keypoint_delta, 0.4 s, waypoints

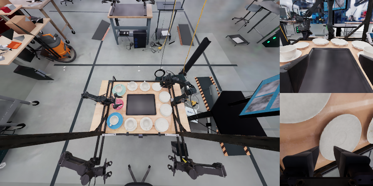R 321 1000 548, -42 90 11, -89 -43 13, 31. L -211 869 291, 100 5 6, 6 1 -100, 80. Camera 1055, 0 91 41, 100 0 0

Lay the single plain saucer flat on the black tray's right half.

R506505507495498493504502497 L500500500
